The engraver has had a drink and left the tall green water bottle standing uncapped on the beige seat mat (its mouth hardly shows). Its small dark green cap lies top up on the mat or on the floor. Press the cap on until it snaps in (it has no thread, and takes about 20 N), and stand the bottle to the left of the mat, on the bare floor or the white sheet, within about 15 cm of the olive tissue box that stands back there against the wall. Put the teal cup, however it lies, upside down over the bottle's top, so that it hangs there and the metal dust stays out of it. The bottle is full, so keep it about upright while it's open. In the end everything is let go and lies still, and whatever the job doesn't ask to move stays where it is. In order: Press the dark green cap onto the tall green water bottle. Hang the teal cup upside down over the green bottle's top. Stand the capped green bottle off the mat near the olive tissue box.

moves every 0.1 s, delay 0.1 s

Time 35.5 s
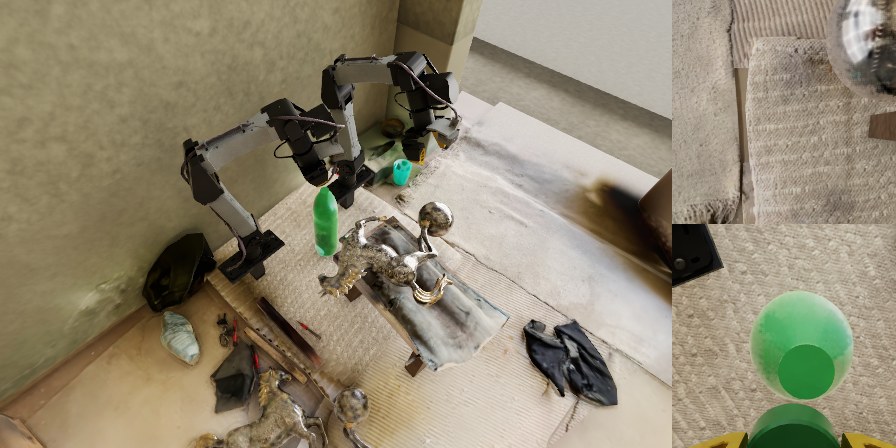C553 R489703441527595514541501409029 L569691452534589469430502428094

R498495500
R498495500
R498495500
R497495500
R497495500
R498495500
R498495499
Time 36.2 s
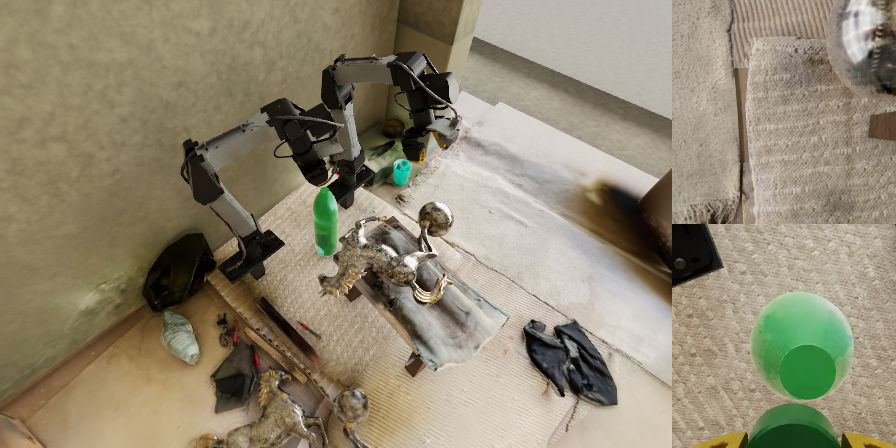C553 R489703441528595514542501409029 L569691452534589469430502428094

R498495499
R498495499
R503497499
R506498499
R509500499
R507501499
R507504499
R506506499
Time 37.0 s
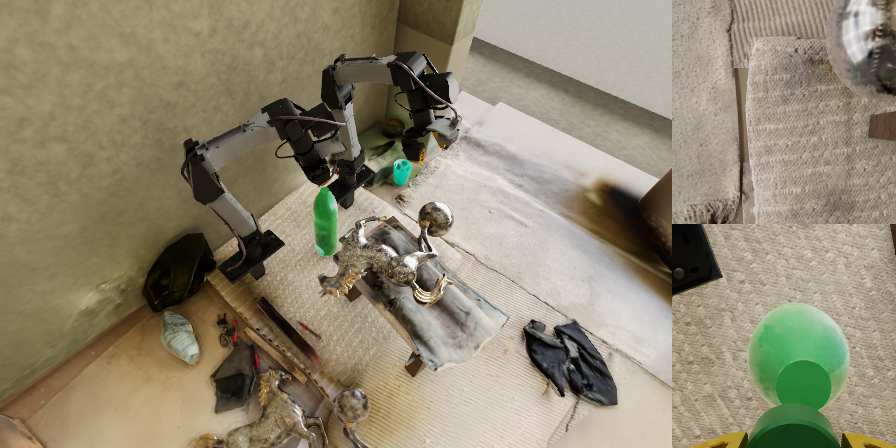C553 R490702441530594514543500410029 L569691452534589469430502428094

R505509499
R504512499
R501513498500500503490
R499513498499500504490
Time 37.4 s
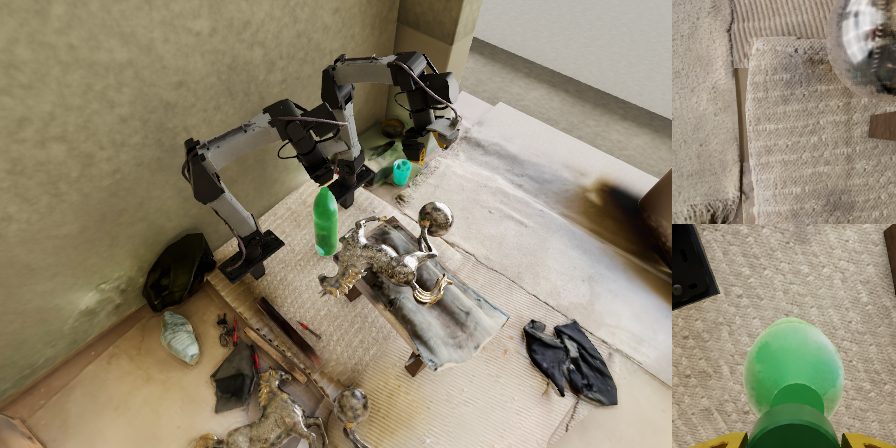C553 R493702442533593515543500410029 L569691452534589469430502428094

R498511498499500504490
R498510498499500504490
R498510499500500504490
R498510498500501503490
R497509498500501503490
R497509498499501503490
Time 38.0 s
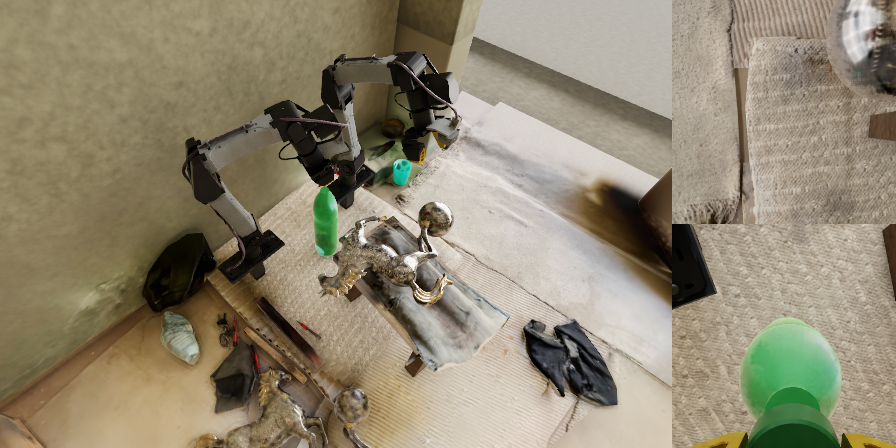C553 R493703442532593515543499410029 L569691452534589469430502428094

R497509498499501503490
R497509498500501504490
R497509498500501504490
R497509499500500504490
R497509498500501503490
R497509498499501503490
R497511498499501503490
R497513498500501504490
R496513498500501504490
R496511499500500503490
R497509499
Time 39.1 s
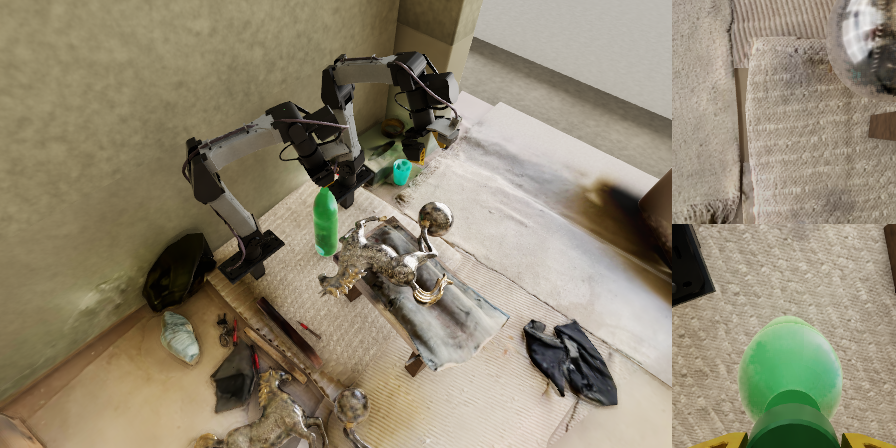C553 R493704441532594514543499410029 L569691452534589469430502428094

R496508498
R496508498
R496507498
R496507498
R496507498
R496507498
R496507498
R496507498
R496507498
R496507498
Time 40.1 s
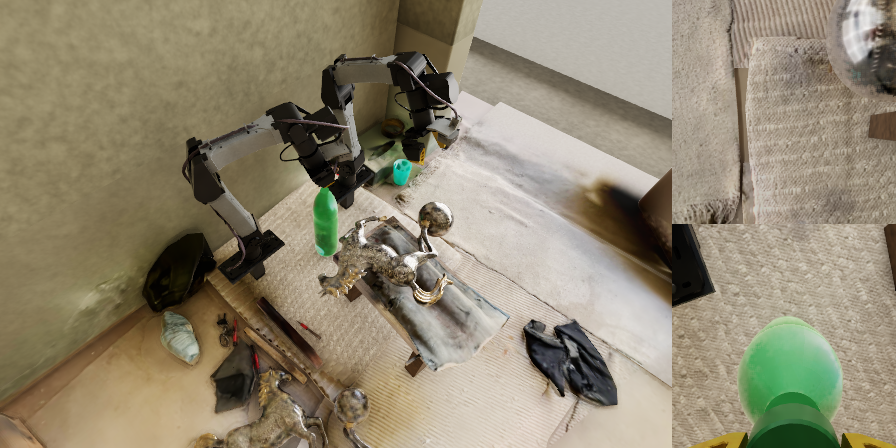C553 R493705442531594514543499410029 L569691452534589469430502428094

R497505498
R498503499
hold
hold
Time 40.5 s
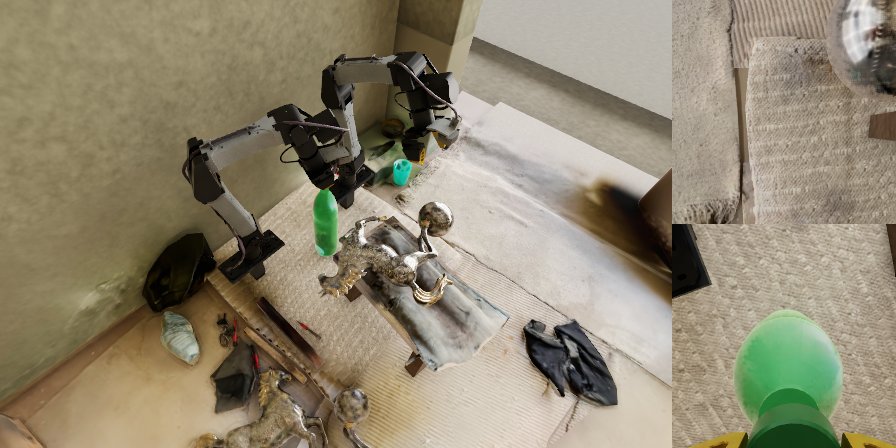C553 R493706441530595513543499410029 L569691452534589469430502428094

hold
hold
hold
hold
hold
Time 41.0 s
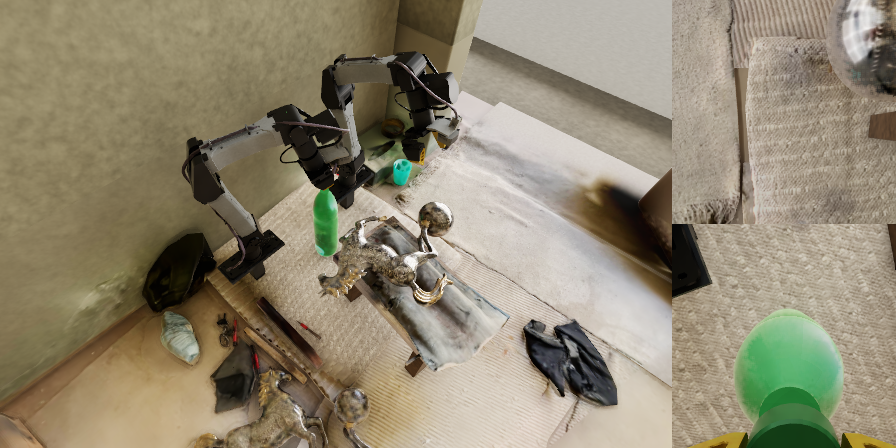C553 R493706441530594514543500410029 L569691452534589469430502428094

hold
hold
R500502500
R500504500
R499508500
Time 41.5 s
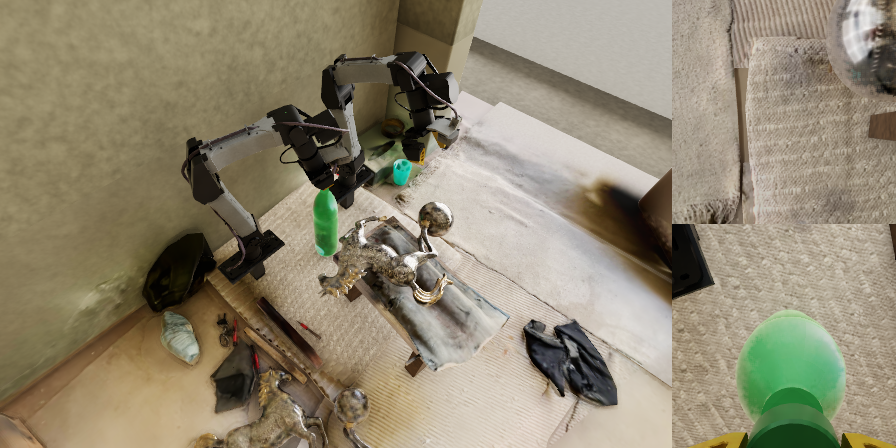C553 R493707441530594514543500410029 L569691452534589469430502428094

R499511500
R499512500
R499512500
R495521498498500506490
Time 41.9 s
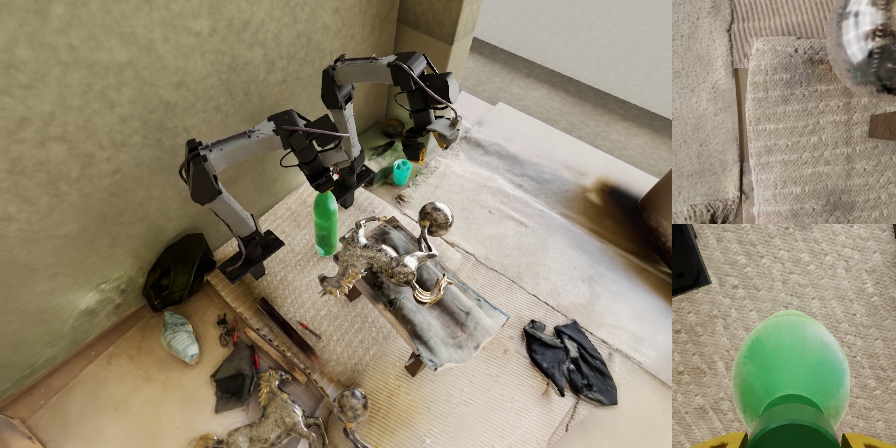C553 R493710441530594515543500410029 L569691452534589469430502428094

R491531496495500511490
R486537494493500515490
R479547492491500521490
R477551490489500524490
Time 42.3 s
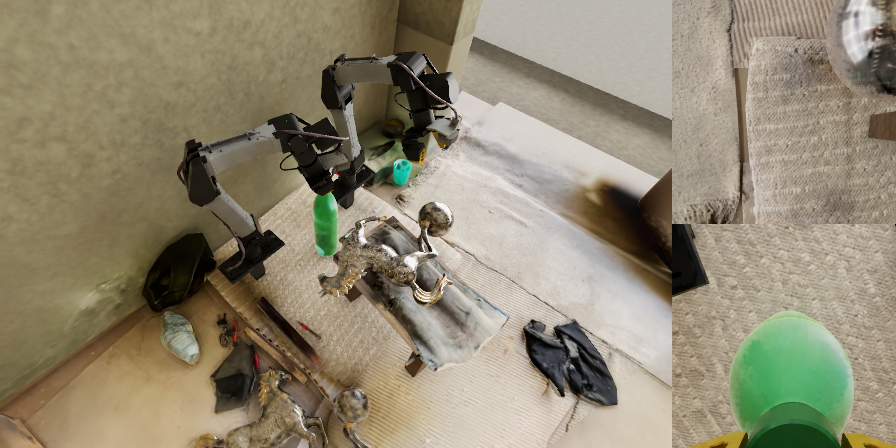C553 R492712441531594515543500410029 L569691452534589469430502428094

R473552489489500525490
R475546490489500523490
R474546489489500524490
R484530493493501515490
R494514497497501507490
R499503499499501502490
R503496501500500499490
R502498501
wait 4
R501499501
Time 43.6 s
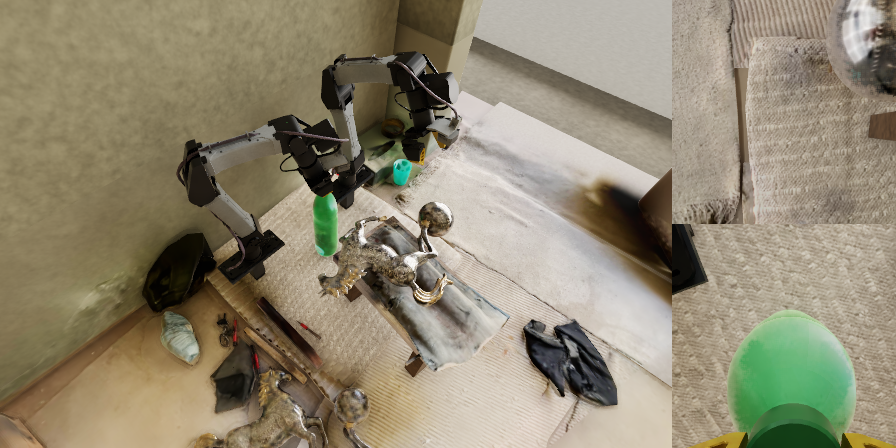C553 R492713441530594515543500410029 L569691452534589469430502428094

hold
hold
hold
R501499500500501500540 L502507506503499502500
R501499500500501500540 L503513512506498503500
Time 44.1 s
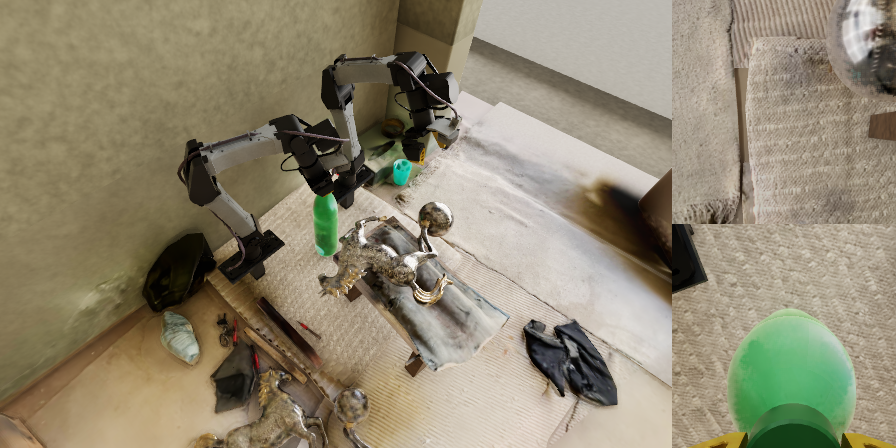C553 R492713441529595514543500410037 L569691452534589469430502428094

R501499500500501499532 L506527524512497507500
R502498500 L508539534517496511500
R501498499 L510547542521497513500
R501498499 L510549546523498514500
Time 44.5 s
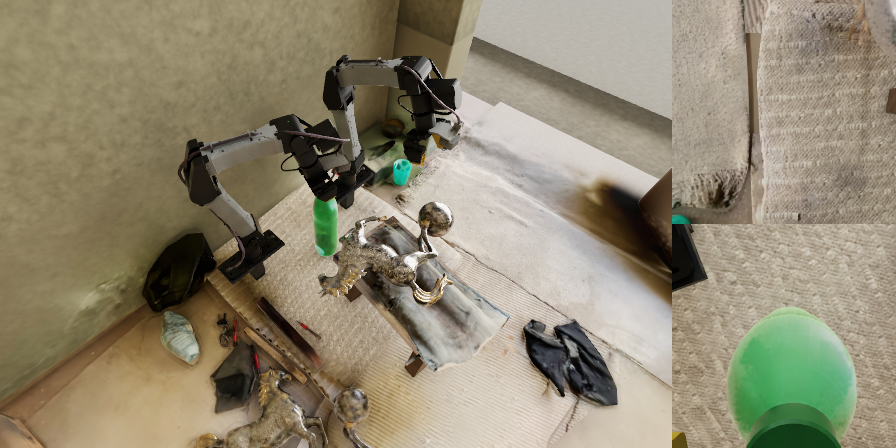C553 R492713441529595514543500410069 L571699459528594479434503425094

R501488500 L509549549523499515500
R501478500 L508549550522499516500
R505469500506506496500 L507549551520500517500
R507467500512511494500 L506549551519501517500
